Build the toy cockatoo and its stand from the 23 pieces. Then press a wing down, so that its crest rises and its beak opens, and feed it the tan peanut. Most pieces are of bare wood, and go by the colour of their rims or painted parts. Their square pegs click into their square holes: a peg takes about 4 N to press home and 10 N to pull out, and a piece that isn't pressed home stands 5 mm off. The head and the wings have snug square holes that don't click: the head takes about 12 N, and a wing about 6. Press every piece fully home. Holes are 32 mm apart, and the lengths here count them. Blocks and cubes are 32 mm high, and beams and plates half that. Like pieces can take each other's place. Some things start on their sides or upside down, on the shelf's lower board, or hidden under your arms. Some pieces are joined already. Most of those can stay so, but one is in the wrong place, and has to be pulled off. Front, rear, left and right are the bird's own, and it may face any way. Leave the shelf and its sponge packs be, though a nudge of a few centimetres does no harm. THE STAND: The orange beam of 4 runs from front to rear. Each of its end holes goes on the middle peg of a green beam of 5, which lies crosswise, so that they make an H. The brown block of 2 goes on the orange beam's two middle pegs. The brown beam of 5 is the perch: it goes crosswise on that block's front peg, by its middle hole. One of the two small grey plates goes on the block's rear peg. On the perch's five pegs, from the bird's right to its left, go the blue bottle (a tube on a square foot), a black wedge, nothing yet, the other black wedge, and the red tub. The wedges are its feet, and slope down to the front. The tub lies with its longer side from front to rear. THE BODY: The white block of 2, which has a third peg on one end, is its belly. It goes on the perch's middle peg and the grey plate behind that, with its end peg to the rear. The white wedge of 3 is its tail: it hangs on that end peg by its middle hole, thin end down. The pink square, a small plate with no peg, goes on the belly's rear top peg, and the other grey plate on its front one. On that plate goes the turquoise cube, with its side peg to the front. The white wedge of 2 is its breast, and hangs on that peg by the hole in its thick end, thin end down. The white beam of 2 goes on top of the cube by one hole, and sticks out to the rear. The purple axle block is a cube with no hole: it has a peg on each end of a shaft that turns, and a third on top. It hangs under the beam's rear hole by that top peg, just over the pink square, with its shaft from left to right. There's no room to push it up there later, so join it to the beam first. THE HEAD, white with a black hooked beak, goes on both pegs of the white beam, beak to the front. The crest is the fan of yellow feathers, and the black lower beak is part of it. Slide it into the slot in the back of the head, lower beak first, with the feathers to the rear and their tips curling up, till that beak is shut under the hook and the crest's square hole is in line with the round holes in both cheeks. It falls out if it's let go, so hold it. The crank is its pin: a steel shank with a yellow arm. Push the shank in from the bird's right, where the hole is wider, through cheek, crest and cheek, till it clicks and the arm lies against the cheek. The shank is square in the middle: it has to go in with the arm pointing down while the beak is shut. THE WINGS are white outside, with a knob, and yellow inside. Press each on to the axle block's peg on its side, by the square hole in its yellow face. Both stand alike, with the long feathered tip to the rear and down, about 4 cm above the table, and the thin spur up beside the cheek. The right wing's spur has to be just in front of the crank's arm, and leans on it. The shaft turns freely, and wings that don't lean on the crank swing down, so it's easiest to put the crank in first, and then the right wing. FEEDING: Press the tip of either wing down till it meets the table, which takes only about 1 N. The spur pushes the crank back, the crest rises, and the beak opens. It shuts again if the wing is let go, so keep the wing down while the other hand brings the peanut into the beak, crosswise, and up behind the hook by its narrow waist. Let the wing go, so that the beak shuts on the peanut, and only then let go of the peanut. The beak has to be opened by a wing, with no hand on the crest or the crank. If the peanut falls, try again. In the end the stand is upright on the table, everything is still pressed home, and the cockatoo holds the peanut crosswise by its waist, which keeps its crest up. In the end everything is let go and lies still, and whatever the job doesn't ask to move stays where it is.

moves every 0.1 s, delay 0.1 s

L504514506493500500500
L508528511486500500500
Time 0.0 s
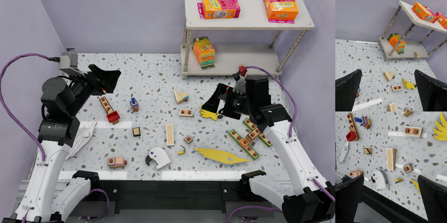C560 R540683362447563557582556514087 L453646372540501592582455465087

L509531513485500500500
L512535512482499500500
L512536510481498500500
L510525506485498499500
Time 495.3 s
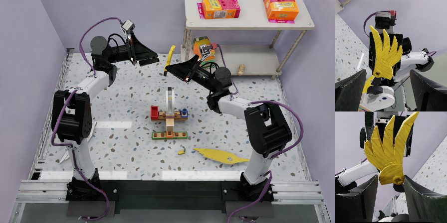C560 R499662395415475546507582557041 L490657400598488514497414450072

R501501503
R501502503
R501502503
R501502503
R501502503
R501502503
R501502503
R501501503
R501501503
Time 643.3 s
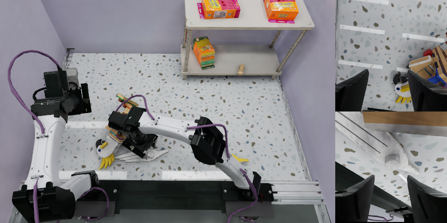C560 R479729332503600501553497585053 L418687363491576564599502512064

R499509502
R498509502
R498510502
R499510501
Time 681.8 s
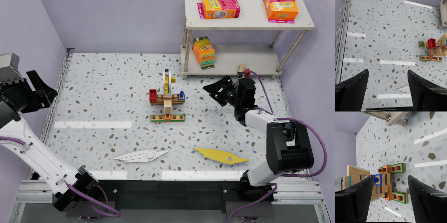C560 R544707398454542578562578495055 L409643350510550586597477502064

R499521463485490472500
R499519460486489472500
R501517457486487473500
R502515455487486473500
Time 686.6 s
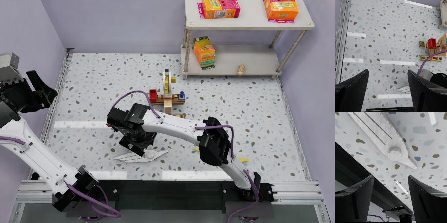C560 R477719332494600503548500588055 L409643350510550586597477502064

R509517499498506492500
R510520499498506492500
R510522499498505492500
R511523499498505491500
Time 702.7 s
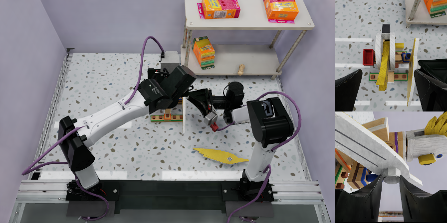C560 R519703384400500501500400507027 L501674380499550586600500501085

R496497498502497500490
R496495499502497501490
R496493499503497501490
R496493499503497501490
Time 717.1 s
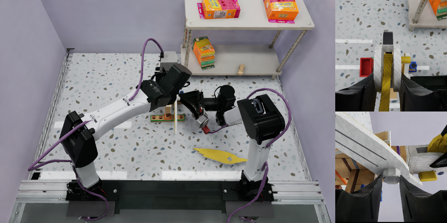C560 R510704383400498499502400499027 L500683389499550587600501500031

R502500501
R502501503
R502502505
R502502504
R502501504
R502497503
R502496502
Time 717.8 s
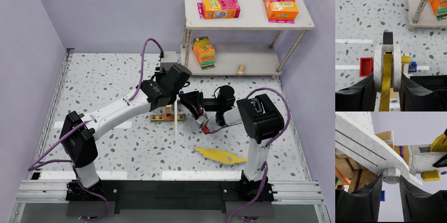C560 R510705383400498499502400500027 L500683389499550587600501500031

R501496502
R502496503
R502496502
R502496502
R502496502
R502496502
R502496502
R501496502
R501496502
R500496501
R500496501
R500496501
R500496501
R500497501
R500497501
R500497501
R500497501
R500497501
R500497501
R500497501
R500497501
R500497501
R500497501
R499497501
R499497500
R500497500
R500498500
R500498500
R500498500
R500498500
R500498500
R501497501
R503496503
R503496502
R502497501
hold
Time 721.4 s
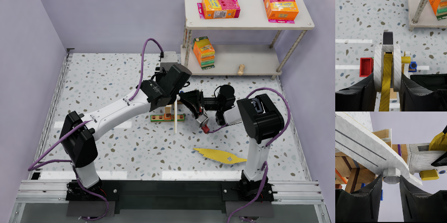C560 R510704384400498499502400499027 L500683389499550587600501500031

R500499499
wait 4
R499500499
R497500499
R495500499
R493500499
R495500500
R495501500
R496501499
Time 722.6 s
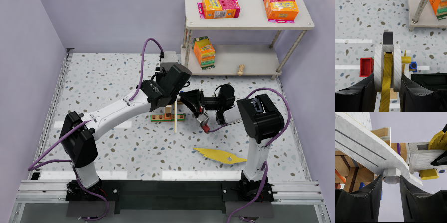C560 R510704384400498499502400499027 L500683389499550587600501500031

R496501499
R496501499
R496501499
R496501499
R496501499
R497500500
R499500500
hold
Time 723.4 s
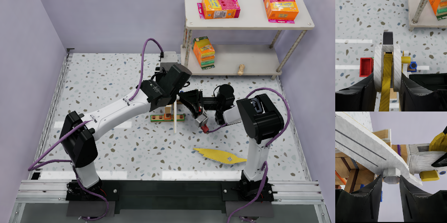C560 R510704384400498499502400499027 L500683389499550587600501500031

R502500499
R505500499
R506500498
R507501498
R509501498
R508501497
R507501496
R505501497
R504501497
R502501496
R500501496
R501501497
R503501498
R503501498
R503501498
R503501498
R503501498
R503501498
R503501498
R502501498
R501501498
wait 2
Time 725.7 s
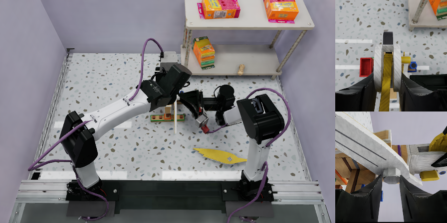C560 R510704383400498499502400500027 L500683389499550587600501500031

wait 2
R499499500
R498499501
R496499501
R495499501
R496499502
R496499502
R496499502
R496499502
R496499502
R497499502
R497499502
R496499502
R496499502
R497499502
R497499502
R496499502
R497499502
R497499502
R496499502
R496499502
R496499502
R497499502
R496499502
R497499502
R497499502
R497499503
R497499503
R497499502
R497499503
R500499502
R503499502
R505499501
R506499501
R507499501
R506499500
R506499500
R502499499
R500499498
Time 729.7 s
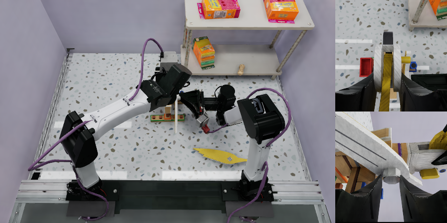C560 R511704384400498500502400500027 L500683389499550587600501500031

R498499498
R497499498
R498499499
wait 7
R498499499
R496499499
R495499499
R494499500
R494499501
R495499502
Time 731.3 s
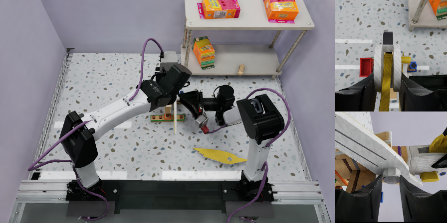C560 R509704383400498499502400500027 L500683389499550587600501500031

R496499502
R496499502
R496499502
R496499502
R496499502
R496499502
R496499502
R498500501
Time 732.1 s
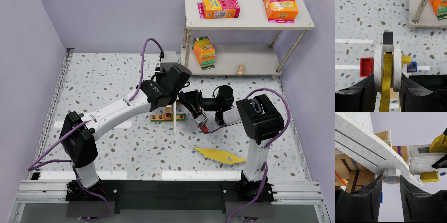C560 R509704383400498500502400500027 L500683389499550587600501500031

hold
hold
R493499495500497499490 L514495499501503493490
R486499491500495498490 L528490498502505486490
R487499491500495498490 L528490498502505486490
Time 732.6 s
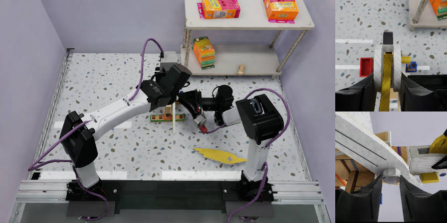C560 R508704383400498500502400499027 L500683389499550587600501500031

R485498486500494499490 L526489499502505486490
R485498482500493500490 L527489500502505486490
R483499480500492502490 L527489500502505486490
R482499478500490504490 L528489500502505486490
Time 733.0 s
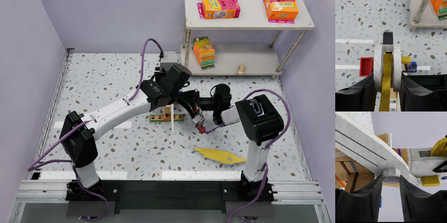C560 R506704383400499500501400500027 L500683389498550587600502501031

R483499479500488503490 L529489500502506485490
R486498480502486501490 L530489500502506484490
R487497480502488498490 L531489500502506484490
R486496479503489497490 L531489500502506484490
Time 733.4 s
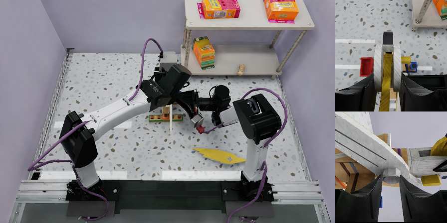C560 R505704383400498499502400501027 L499683389497550587600503502031

R491497483502492498490 L532489500502506484490
R495499487501494500490 L532489500502506484490
R497499489501495502490 L531489500502506484490
R497499489501495502490 L531489500502506484490
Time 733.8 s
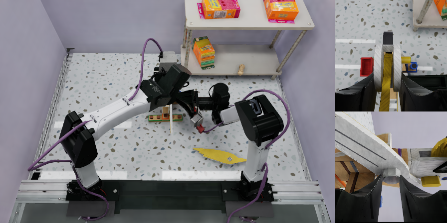C560 R505704383400500499500400501027 L499683389496550587600504502031

R498499490501496502490 L528490500502505486490
R499499491502496502490 L526492500501505487490
R500499493503497501490 L523493501501504488490
R501500494504498501490 L520494501501504489490
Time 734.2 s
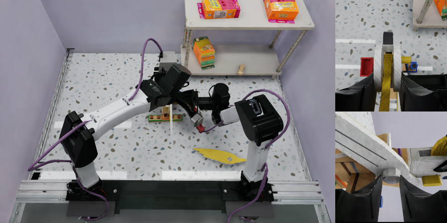C560 R505704383400500499500400503027 L499683389496550587600504502031

R502500495504498501490 L518495501501503491490
R502500495503498501490 L518495501501503491490
R502500495503498501490 L518495501501503491490
R502500495504498501490 L518495501501503491490
R502500495504498501490 L518495501501503491490
R502500495504498501490 L518495501501503491490
R502500495504498501490 L517495501501503491490
R502500495503498501490 L517495501501503491490
R502500495503498501490 L517495501501503491490
R502500495503498501490 L516495501501503491490
R502500495504498501490 L516495501501503491490
R502500495504498501490 L517495501501503491490
R502500495504498501490 L517495501501503491490
R502500495504498501490 L517495501501503491490
R501500496503498501490 L514496501501503493490
R501500497502499501490 L511497501500502495490
R500500498 L508498500500501497490
R499500499501499500490 L505499500500501498490
R499500500500500500490 L502500500500500500490
L502500500
L502500500
L502500500
L502500500
L502500500
L502500500
L502500500
L502500500
L502500500
L502500500
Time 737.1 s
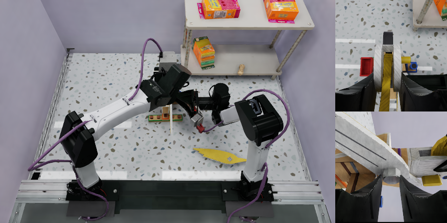C560 R505704383400500499500400503027 L499683389496550587600503502031

L502500500
hold
hold
R499500499500499500540 L502500500500500500540
R499500499500500500540 L502500500500500500540
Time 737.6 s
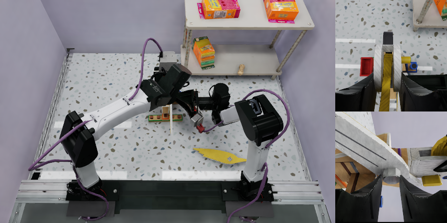C560 R505704383400500499500400503027 L499683389496550586600503502032

R499500500500500500540 L501500500500500500540
R504502502499501500518 L491502501500498504509
R506503503499501500514 L485502503500497505505
R506504503498501500509 L485502503500497506500
